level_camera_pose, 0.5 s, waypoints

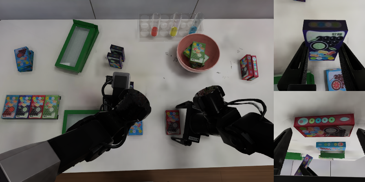R 133 595 81, -47 87 14, -20 5 -98, 98. L -35 546 168, 10 70 71, 99 -2 -11, 45. Camera 622, 0 95 31, 100 0 0
R533649270453587514480505402098 L491636292510570571599498489045

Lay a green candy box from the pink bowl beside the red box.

R536631279467593515510520402086 L509635275503594535600498498041
